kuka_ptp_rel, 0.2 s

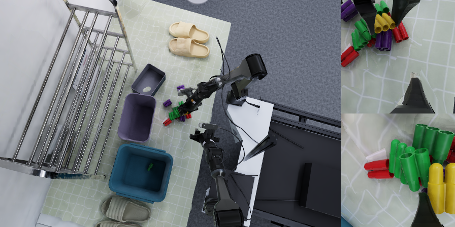R joints 27 83 -37 22 25 63, 246 -129 53, 24 34 -91, -73 -55 -40, 42. L joints -69 80 -47 11 22 4, 146 -34 130, 27 -55 -79, -96 -18 -21, 45. Camera 239 219 1309, 6 -25 -97, -97 -26 0

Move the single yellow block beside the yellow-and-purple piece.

R: PTP_REL {A1 -0.45, A2 -4.02, A3 -4.40, A4 -3.45, A5 8.05, A6 3.75}
R: GRIP(0.0)
L: GRIP(44.7)
